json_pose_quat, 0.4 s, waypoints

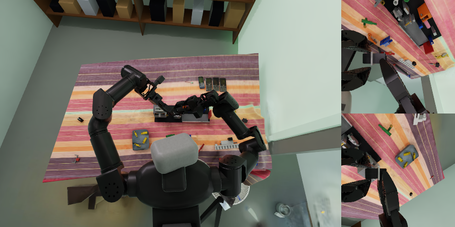R 399 -38 293, 0 76 -65, 62 51 60, 25. L 379 -3 292, -49 -64 -59, -41 -43 80, 32. Camera 66 0 1286, 30 0 -96, -5 -100 -2
{"right": {"position": [0.399, -0.038, 0.293], "rotation": [0.135, -0.296, -0.859, -0.395], "gripper": 0.025}, "left": {"position": [0.379, -0.003, 0.292], "rotation": [0.432, 0.836, -0.312, -0.129], "gripper": 0.032}}

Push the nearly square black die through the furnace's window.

{"right": {"rotation": [0.138, -0.297, -0.858, -0.394], "gripper": 0.000}, "left": {"position": [0.381, 0.001, 0.294], "rotation": [0.426, 0.838, -0.317, -0.124], "gripper": 0.033}}
